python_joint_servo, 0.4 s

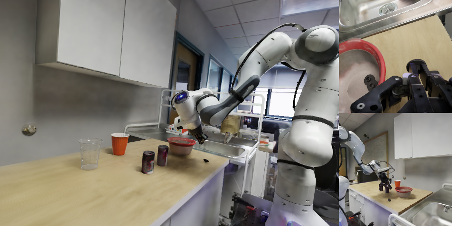R joints 9 -12 -1 -144 -54 111 -31, 418 -118 273, -1 -76 -65, -94 23 -26, 12. Camera 85 741 464, 54 -84 -6, -83 -54 9
arm.servo_j([0.161, -0.206, -0.014, -2.522, -0.950, 1.934, -0.533])
arm.gripper.move(0.012)

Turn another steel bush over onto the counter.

arm.servo_j([0.238, 0.062, 0.113, -2.565, -1.098, 1.739, -0.485])
arm.gripper.move(0.000)
